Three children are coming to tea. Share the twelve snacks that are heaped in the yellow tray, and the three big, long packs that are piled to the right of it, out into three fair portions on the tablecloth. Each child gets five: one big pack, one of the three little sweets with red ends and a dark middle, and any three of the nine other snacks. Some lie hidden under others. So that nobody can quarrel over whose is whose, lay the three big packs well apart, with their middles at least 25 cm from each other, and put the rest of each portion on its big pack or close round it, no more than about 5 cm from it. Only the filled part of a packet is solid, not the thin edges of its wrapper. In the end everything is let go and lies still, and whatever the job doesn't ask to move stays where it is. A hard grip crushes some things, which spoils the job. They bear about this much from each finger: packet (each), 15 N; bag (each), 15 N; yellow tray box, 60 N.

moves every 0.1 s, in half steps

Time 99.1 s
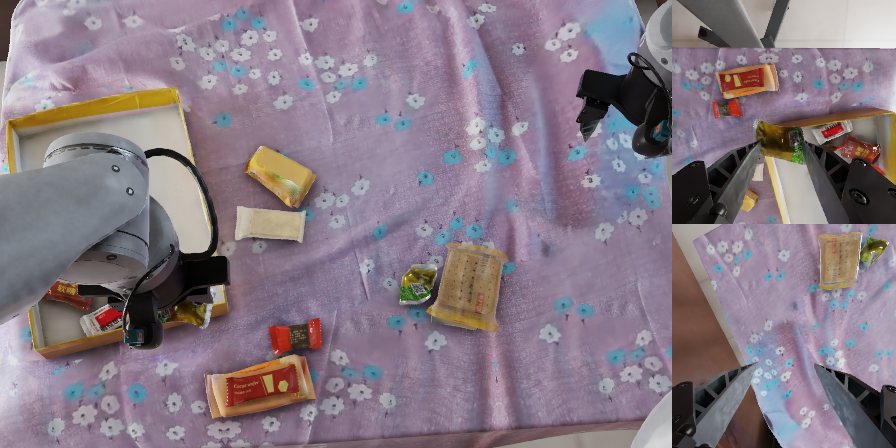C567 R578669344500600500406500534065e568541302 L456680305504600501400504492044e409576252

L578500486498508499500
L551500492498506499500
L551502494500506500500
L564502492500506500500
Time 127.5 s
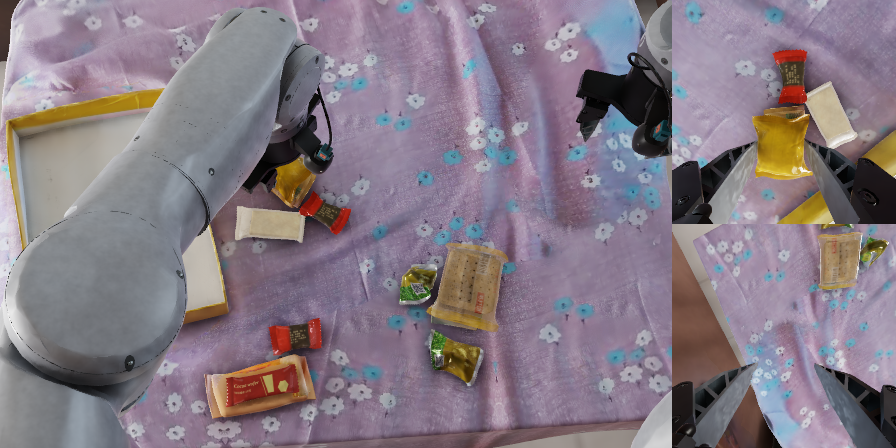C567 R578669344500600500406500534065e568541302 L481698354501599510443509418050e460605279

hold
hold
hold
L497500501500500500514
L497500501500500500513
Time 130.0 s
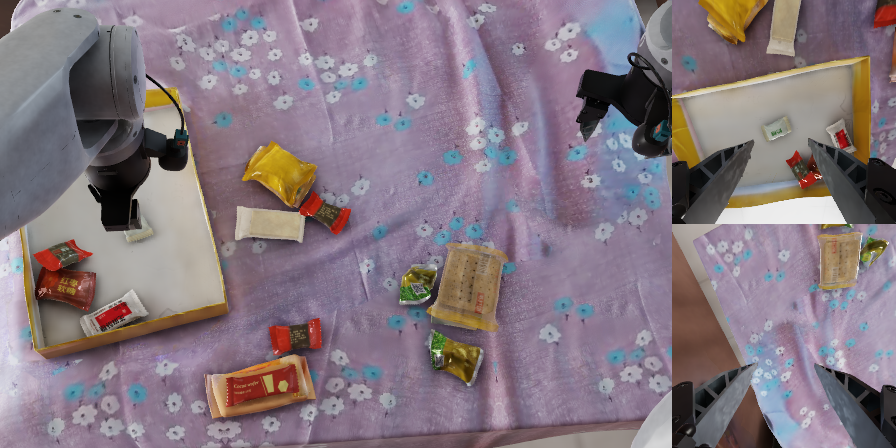C567 R578669344500600500406500534065e568541302 L438684335488599500509501400062e423591267

L452498480497466503500
L456498479497466503500
L458500480497468503500
L462500481497472501500
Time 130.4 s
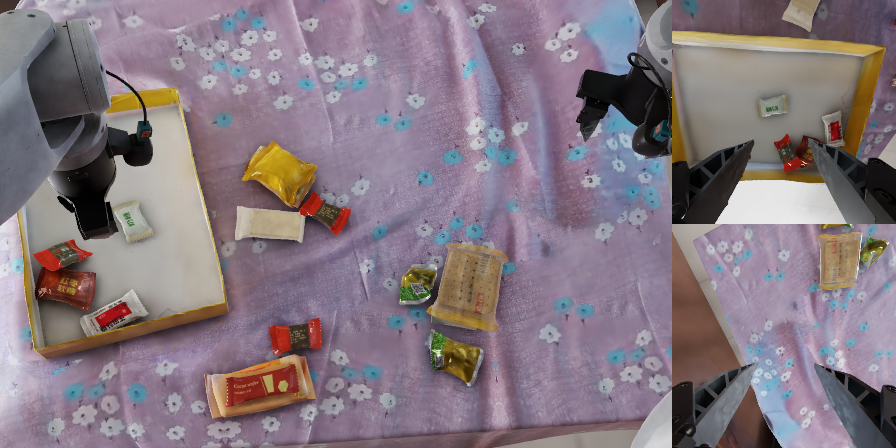C567 R578669344500600500406500534065e568541302 L427683331486599495534500406062e420591265

L477502486497484501500
L480502489497488501500
L483502488497486501500
L481502487498486499500
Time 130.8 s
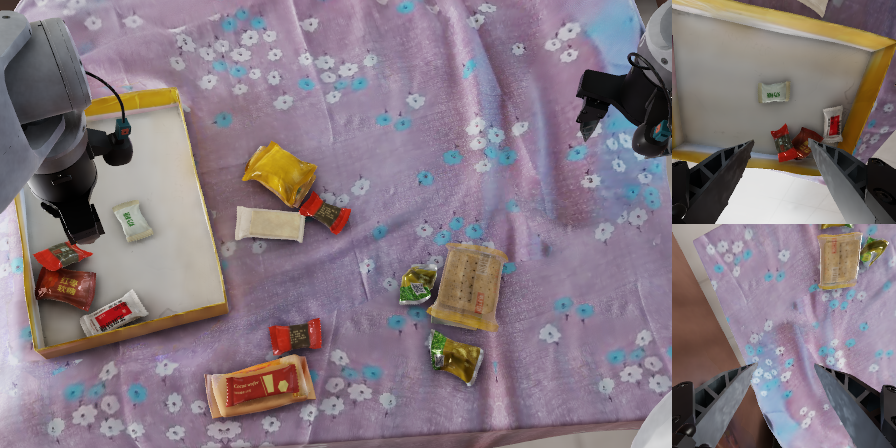C567 R578669344500600500406500534065e568541302 L423683329485599492544500410062e419591264

L488502492498492499500
L490500492500494500500
L490500492500494500500
L488500492
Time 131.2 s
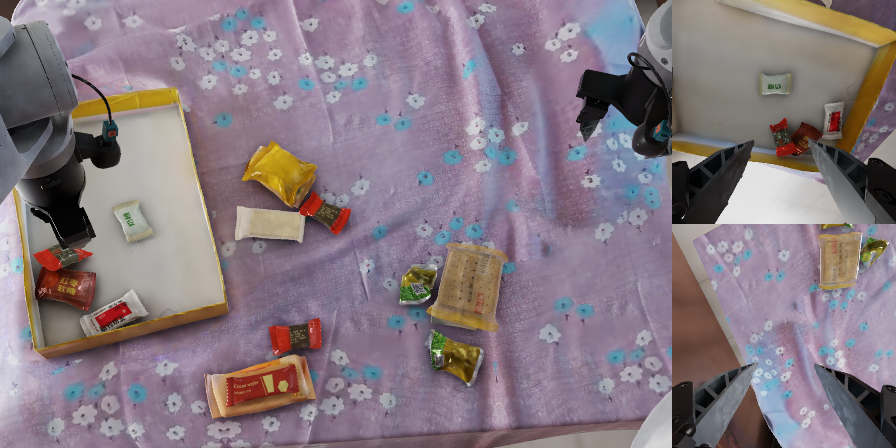C567 R578669344500600500406500534065e568541302 L420683328485599492548500412062e418591263

L487500494500494500500e500488500
L489500494e500488500
L491496497
hold
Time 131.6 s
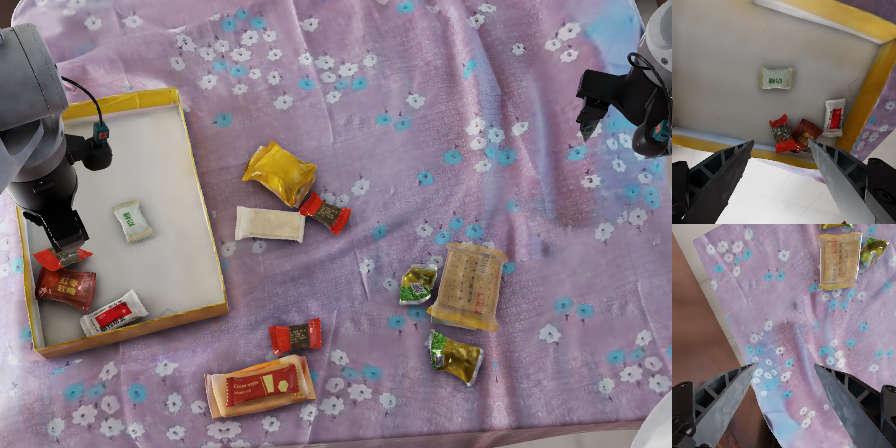C567 R578669344500600500406500534065e568541302 L419683327486599491550500413062e418590263

hold
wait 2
L497500501497484501495
L497502503497468503495
L499508504499464504491
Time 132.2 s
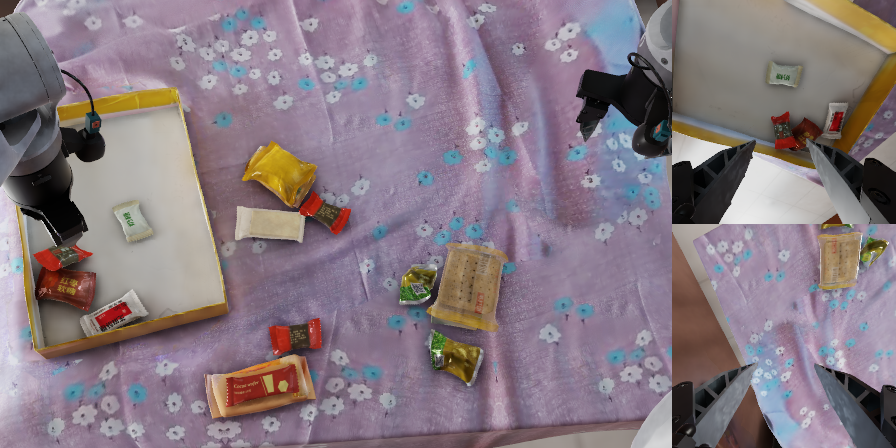C567 R578669344500600500406500534065e568541302 L417683327485598488562500422057e419591264

L501510503497466503491
L497522501497480501491
L496536501500492500491
L496544494501498498493
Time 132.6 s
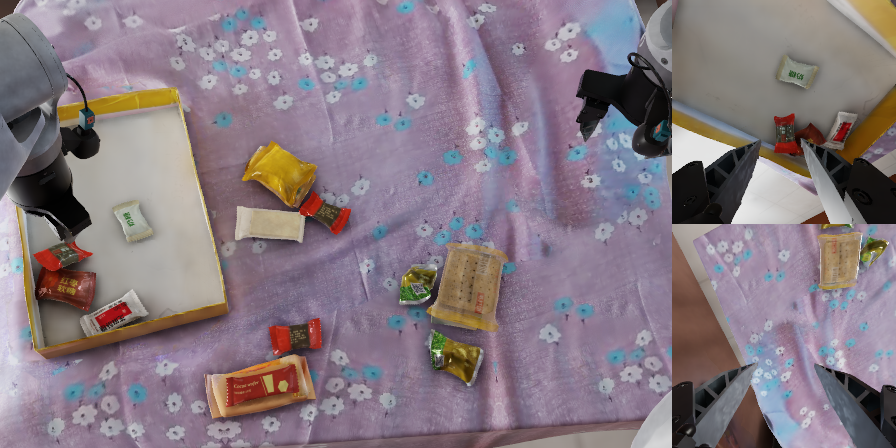C567 R578669344500600500406500534065e568541302 L416687328485598486572501430044e422595266

L500542494
L502526494e509508505
L502522494e510504508
L496520499
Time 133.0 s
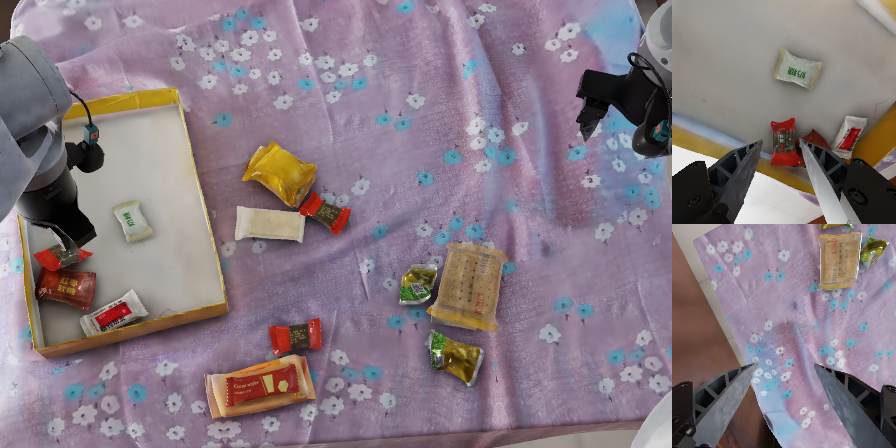C567 R578669344500600500406500534065e568541302 L415693327486598486572500430042e423597266

L499522497
L504518495
L503514497
L501514498
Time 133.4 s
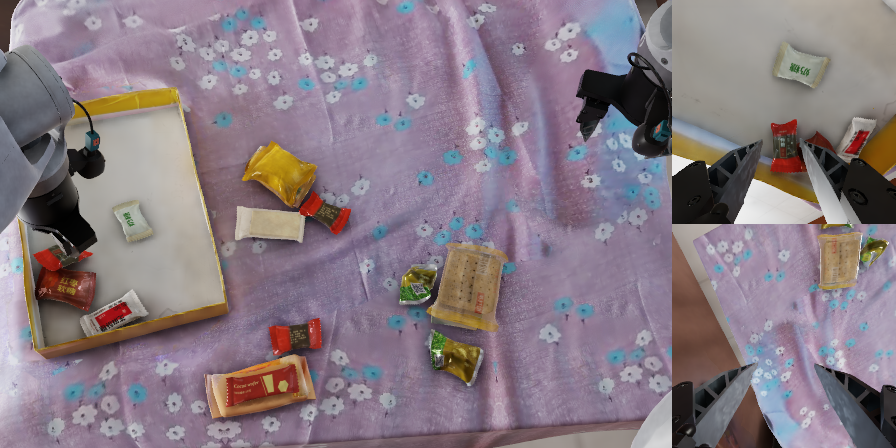C567 R578669344500600500406500534065e568541302 L415696326485598486572501430042e423599266

L501518496
L503518497
L505514497
L506508500
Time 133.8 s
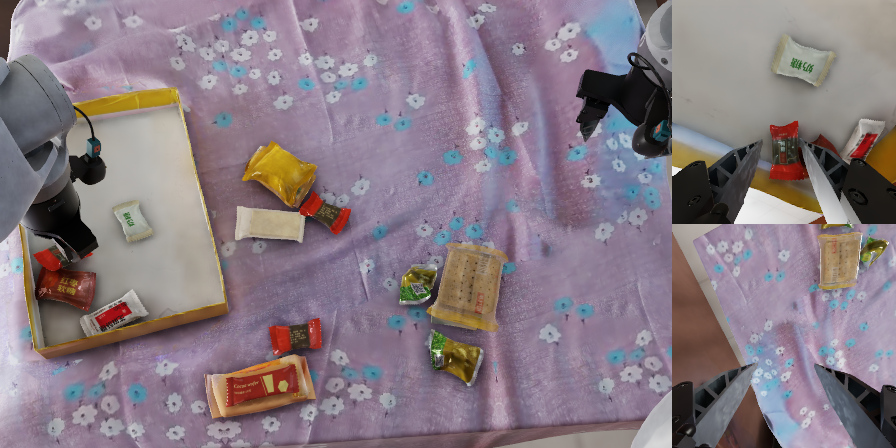C567 R578669344500600500406500534065e568541302 L414698326485598486572501430042e424600266

L506504500
L506502500
L504502499
L504502499
L503502499
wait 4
L500500500500500500495
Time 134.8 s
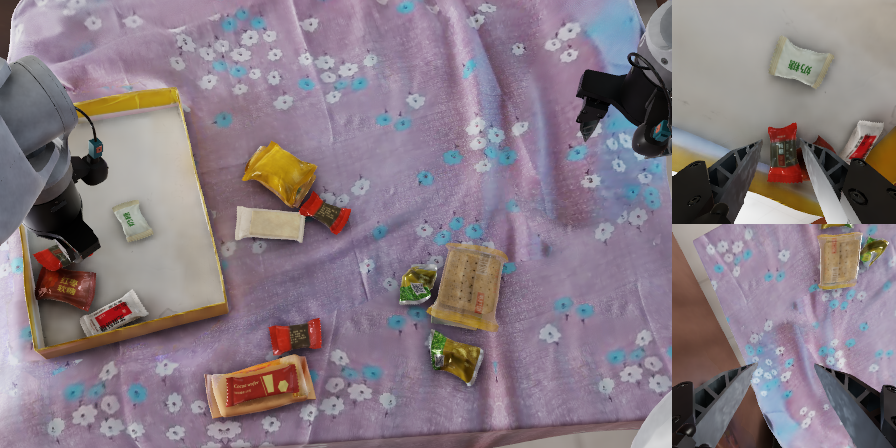C567 R578669344500600500406500534065e568541302 L415699326486598486572500430041e424600266

L500500500500500500495
L500500500500500500491
L500500500500500500491
L500500500500500500491
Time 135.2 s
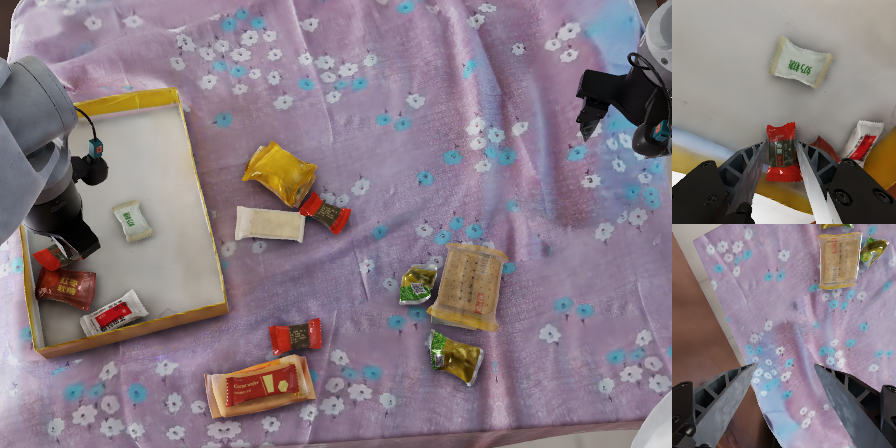C567 R578669344500600500406500534065e568541302 L415699326486598486572500430031e424600266

L500500500500500500491
L500500500500500500491
L500500500500500500491
L500500500500500500495
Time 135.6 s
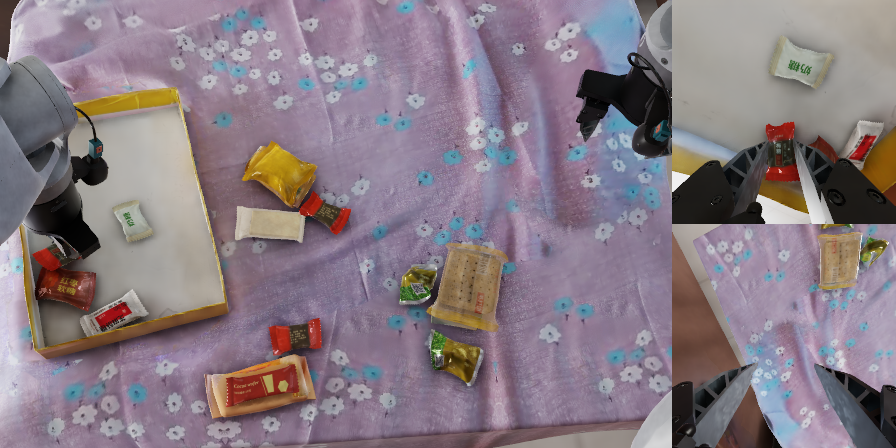C567 R578669344500600500406500534065e568541302 L415699326486598486572500430027e424600266

L500500500500500500495
L504478501500500500495
L508456503500500500506
L529452508
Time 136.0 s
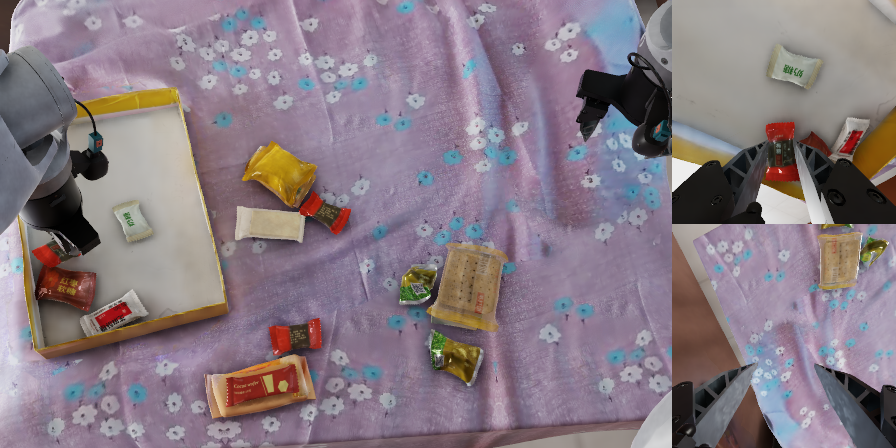C567 R578669344500600500406500534065e568541302 L416695325486598485571499430027e423598266

L552462509
L567470508501502498500
L570480511503504497500
L572490512503504497500
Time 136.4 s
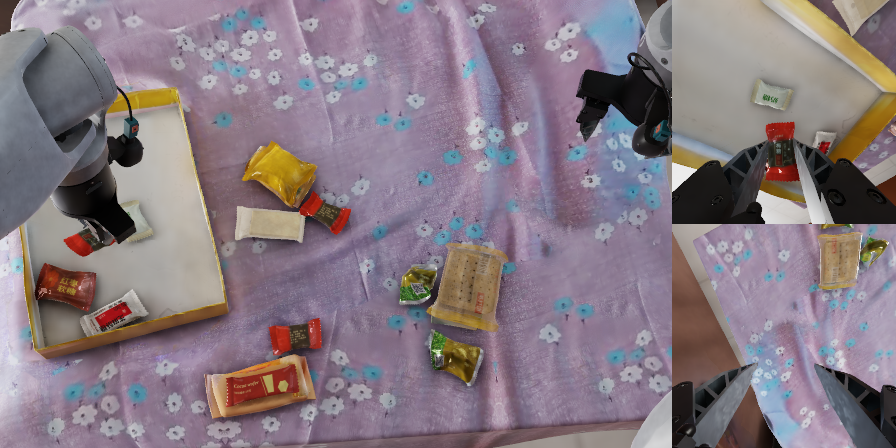C567 R578669344500600500406500534065e568541302 L429689327487598486571500430027e424594267

L577496509501504496500
L553500505e522478516
L542496506502504501500
L556496508503504497500
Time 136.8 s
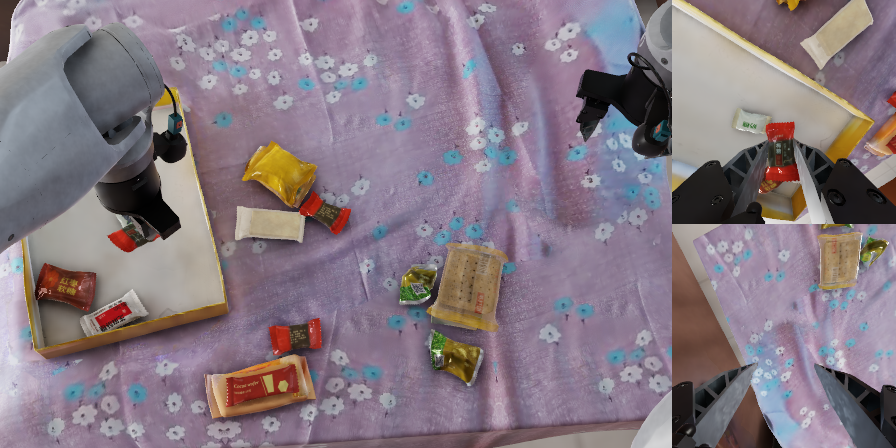C567 R578669344500600500406500534065e568541302 L442690328491599488570498429027e428591270

L571496507503506497500
L545498505
L543498504503504499500
L557498506504504495500
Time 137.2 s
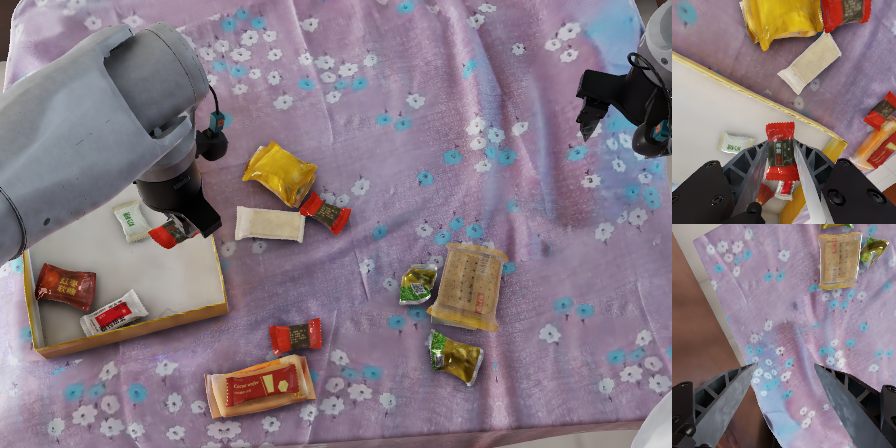C567 R578669344500600500406500534065e568541302 L452690329493599490569497428027e432589273

L573498508504506495500
L549496506e527484513
L547496505503504497500
L556498510506504496500
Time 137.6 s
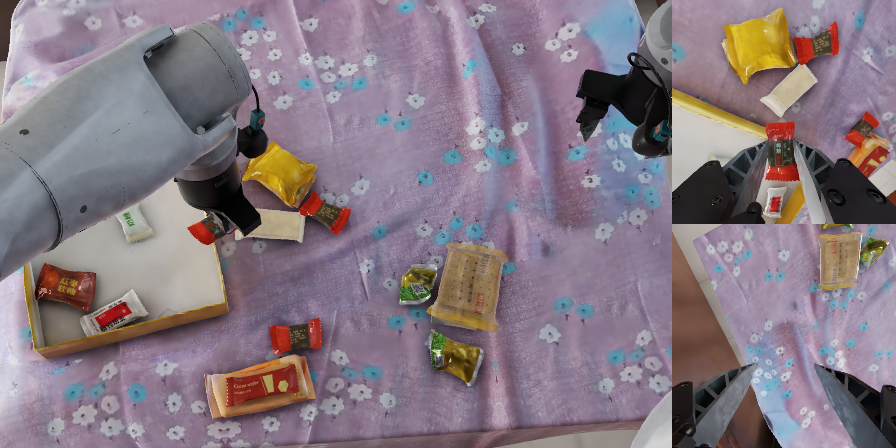C567 R578669344500600500406500534065e568541302 L465689331497600493567497426027e437587275

L576500507504506493500
L552502501502504494500e530486512
L550500502504504495500e530482510
L549498510507506498500
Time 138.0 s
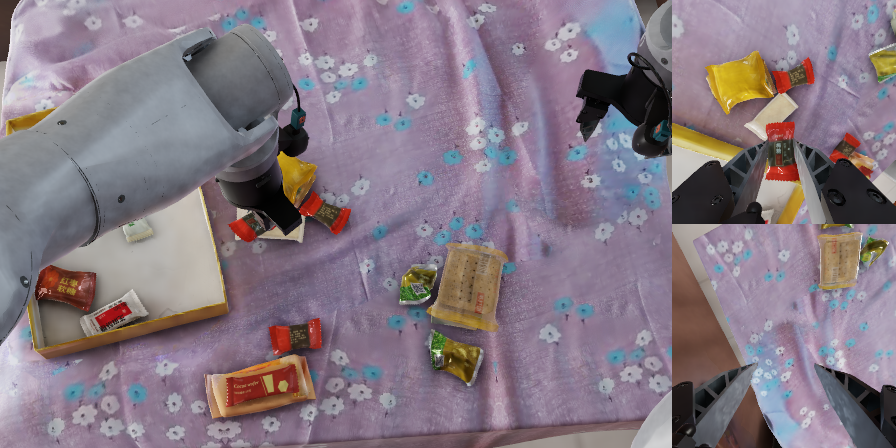C567 R578669344500600500406500534065e568541302 L477690331501600496565496424027e442587277

L568498506504508493500
L572500505506508489500
L573500508506508487500
L563502502505506491500e533486509
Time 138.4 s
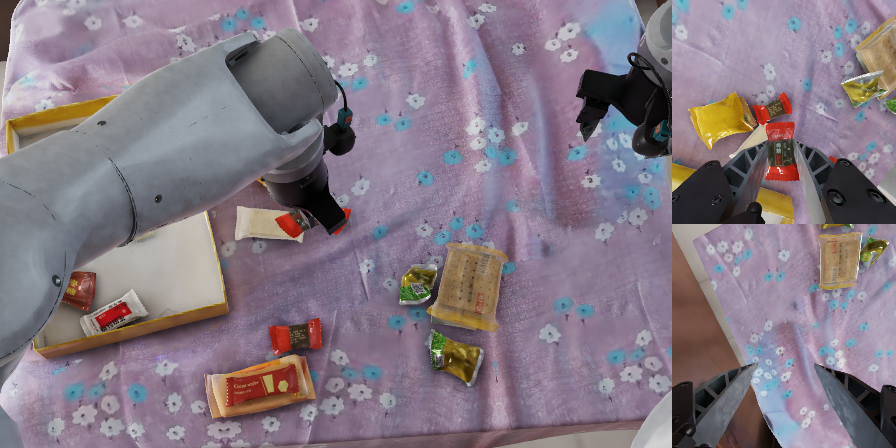C567 R578669344500600500406500534065e568541302 L492690333509600499560494420027e446588278

L562502504505506491500e537484508
L558498509509508492500
L548498508506506494500
L554500501505508491500
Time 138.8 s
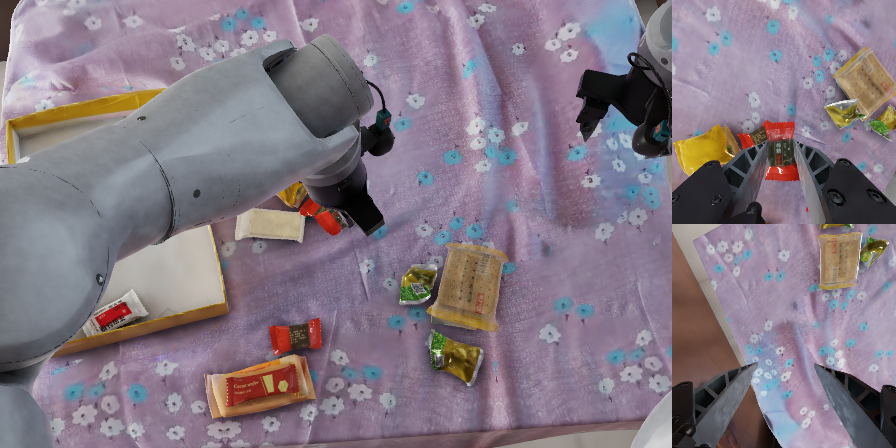C567 R578669344500600500406500534065e568541302 L502690334514599503557494418027e451587279

L566502505506508487500
L546502503504506493500
L543502504504506493500e522500503
L556500508508506490500e522504503
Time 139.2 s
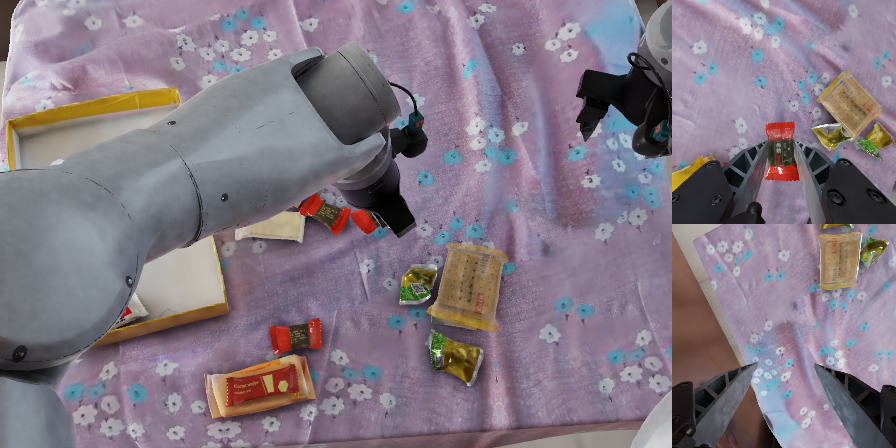C567 R578669344500600500406500534065e568541302 L512690334522597506553493415027e454589280

L561504508508508488500
L564506505508508488500
L558510505508508490500
L558512505506508489500
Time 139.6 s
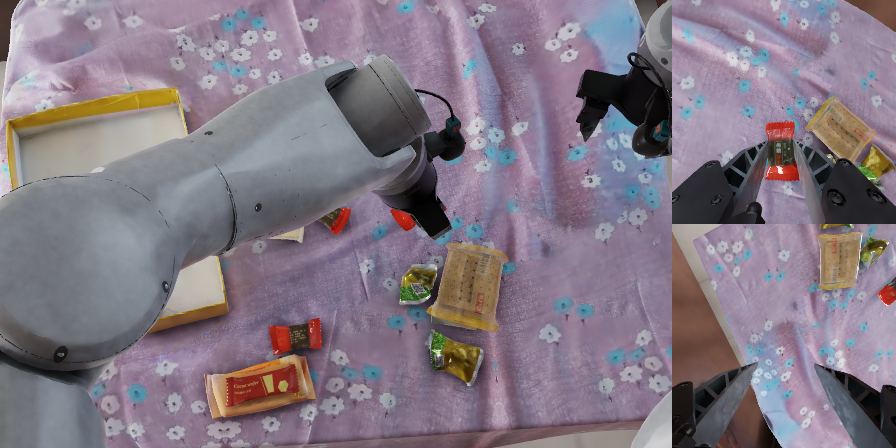C567 R578669344500600500406500534065e568541302 L525691336531595510547494412027e458592280

L549518504505506491500
L546522503504504493500e518540498
L540524501504504495500e518544496
L540522499503502492500
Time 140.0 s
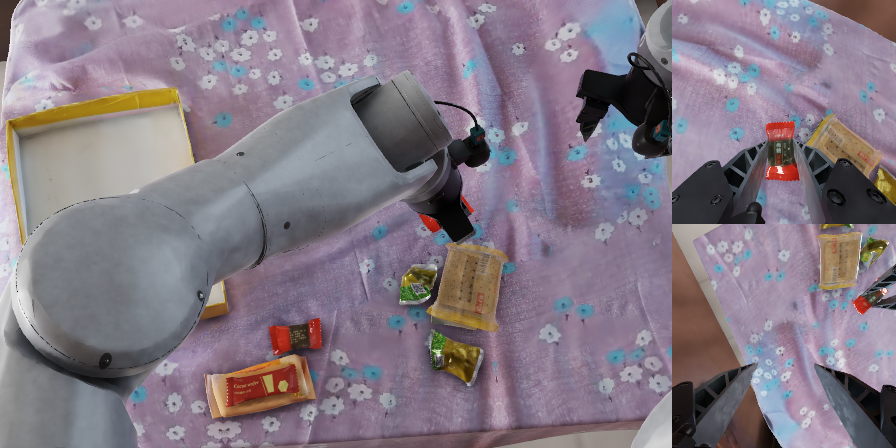C567 R578669344500600500406500534065e568541302 L535695337537592513544495410027e463599280

L525514500
L515518501
L509522503500502500500
L511522499
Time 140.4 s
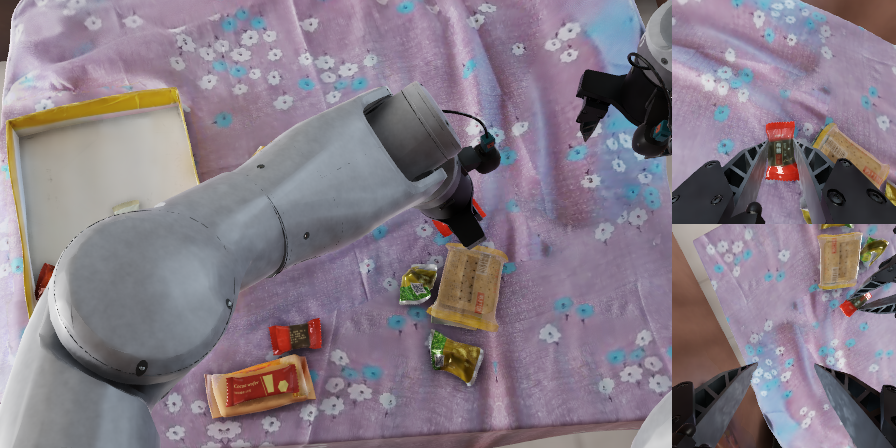C567 R578669344500600500406500534065e568541302 L538699337539591513543494410027e466603279

L506514502e502526494
L503512499e496526494
L503512497
L498514499
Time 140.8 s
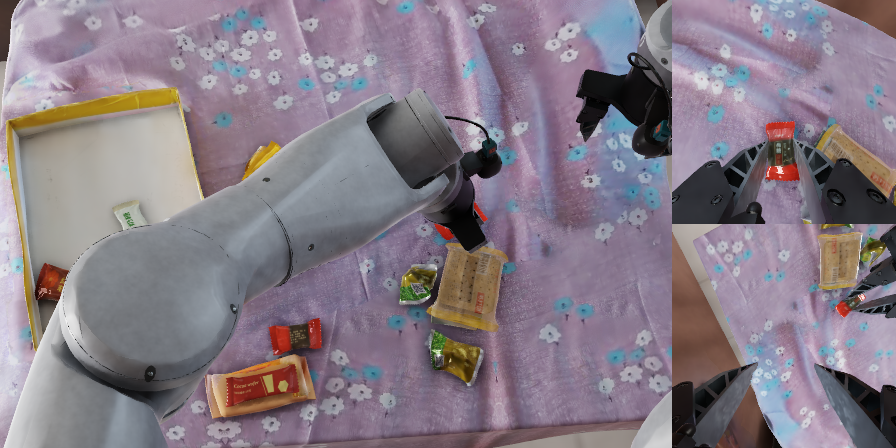C567 R578669344500600500406500534065e568541302 L539701337539591513543494410027e467607278

L497514501
L500516500
L500510500
L500504500e497510497
